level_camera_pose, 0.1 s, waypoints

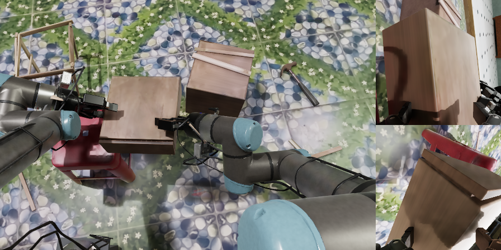R -76 779 317, -71 60 38, -71 -63 -33, 88. L -247 767 339, 84 55 -1, 54 -83 -8, 88. Camera 1156, -1 93 36, 100 1 0
R481695329429560538429437467088 L438692335584555499554417492088

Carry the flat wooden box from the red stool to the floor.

R486696328432559543428437471088 L444693336584554497553416490088
